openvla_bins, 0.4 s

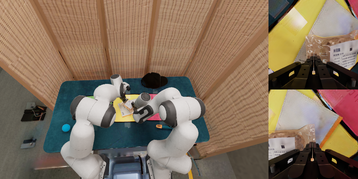R 7 183 1257, -22 40 89, 70 70 -14, 1. L -94 113 1286, 16 65 74, 72 44 -54, 1. Camera 1208, 2 -54 -84

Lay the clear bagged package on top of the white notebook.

129 133 136 129 128 128 0 129 132 136 128 127 128 1
